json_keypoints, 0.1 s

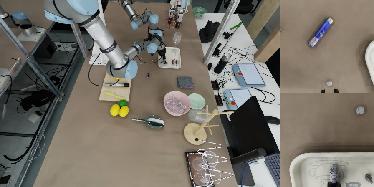R 590 -70 22, 34 -2 -94, 5 100 0, 12. L 453 113 43, -1 0 -100, 93 -36 -1, 18. Camera 417 -1132 1011, -3 57 -82, 100 6 0
{"right": {"points": [549.4, -67.5, 135.2, 589.5, -85.8, 22.5, 591.2, -54.0, 22.4]}, "left": {"points": [453.6, 112.4, 162.8, 470.7, 106.0, 42.7, 435.3, 119.6, 42.9]}}

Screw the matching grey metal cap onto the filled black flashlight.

{"right": {"points": [548.5, -66.8, 134.6, 588.4, -91.1, 21.9, 590.6, -47.0, 21.8]}, "left": {"points": [453.7, 112.4, 163.0, 470.7, 106.1, 42.9, 435.5, 119.6, 43.1]}}
